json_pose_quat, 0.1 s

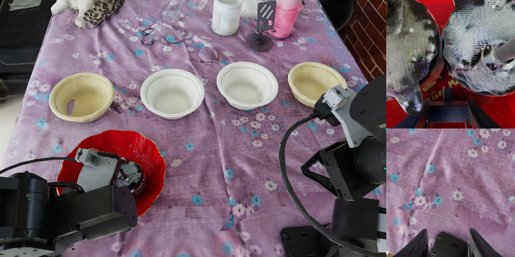R 87 -229 183, 39 26 -88, 41 -91 -8, 37. L 111 123 27, 51 -15 -85, -25 -97 3, 32. Camera -82 -6 557, 55 -8 -83, -9 -100 4
{"right": {"position": [0.087, -0.229, 0.183], "rotation": [0.090, -0.951, -0.193, -0.223], "gripper": 0.037}, "left": {"position": [0.111, 0.123, 0.027], "rotation": [0.047, 0.954, -0.118, 0.273], "gripper": 0.032}}

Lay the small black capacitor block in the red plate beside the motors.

{"right": {"position": [0.102, -0.180, 0.168], "rotation": [0.098, -0.957, -0.127, -0.240], "gripper": 0.036}, "left": {"position": [0.104, 0.125, 0.037], "rotation": [0.049, 0.953, -0.120, 0.273], "gripper": 0.041}}
